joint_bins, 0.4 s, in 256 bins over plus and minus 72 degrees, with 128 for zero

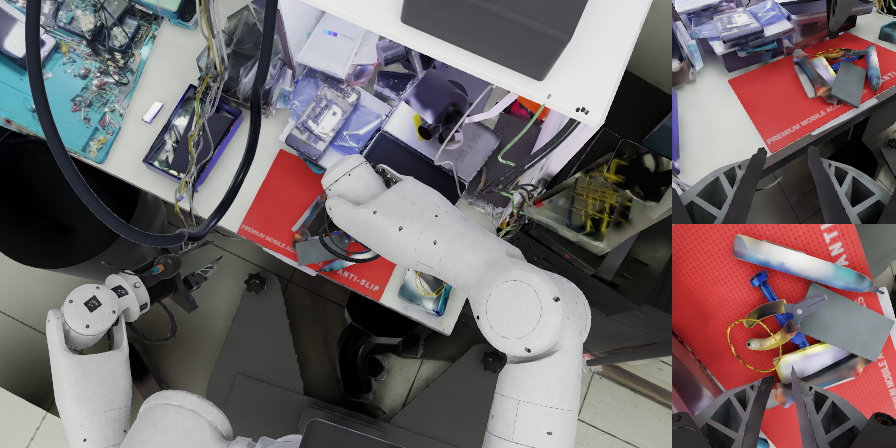R joints 8 -97 -37 -70 -48 -46 17, 426 132 73, 10 14 -98, -80 60 0, 18. L joints 127 -76 -132 -114 1 10 -67, 292 329 84, 70 -44 -56, -59 -80 -11, 36. Camera 129 41 1261, 23 8 -97, 31 -95 0

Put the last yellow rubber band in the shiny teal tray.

123 124 123 135 125 131 124 59 128 128 128 128 128 128 128 109
